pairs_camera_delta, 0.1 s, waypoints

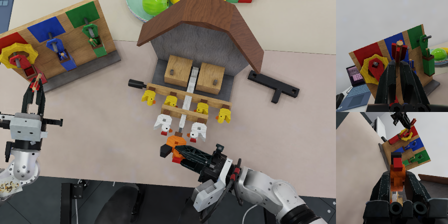R 23 83 657, -89 -39 23, 13 -70 -71, 18. L -261 -56 635, 11 -99 7, 94 12 30, 6. Camera 820, 0 -24 -97

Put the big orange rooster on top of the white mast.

R: position x=+0 y=+1 z=+0 rotation rx=-0.9 ry=-0.3 rz=+0.3 grip=-18 | L: position x=-24 y=-14 z=+1 rotation rx=-6.8 ry=+5.0 rz=-5.0 grip=-6
